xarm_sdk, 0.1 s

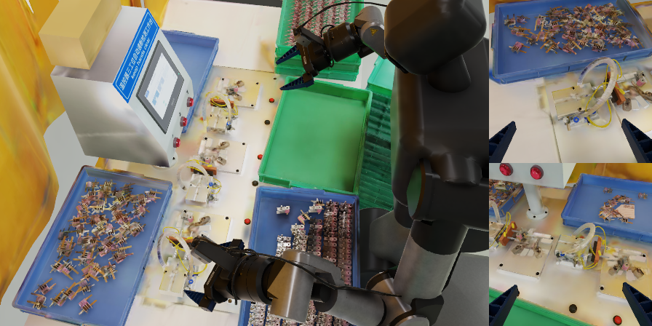R 347 -321 205, 80 20 -56, 25 -97 2, 101. L 446 300 177, 75 -24 -61, -26 -96 6, 101. Camera 271 727 1192, 11 -58 -80, -98 -18 0
right.set_servo_cartesian([347.2, -321.2, 204.7, 178.4, -55.9, 15.9])
right.set_gripper_position(850)
left.set_servo_cartesian([446.3, 300.4, 176.7, 174.5, -52.1, -10.7])
left.set_gripper_position(850)

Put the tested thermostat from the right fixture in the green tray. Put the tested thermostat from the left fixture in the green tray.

left.set_servo_cartesian([474.3, 242.2, 166.9, 168.7, -49.2, -9.3])
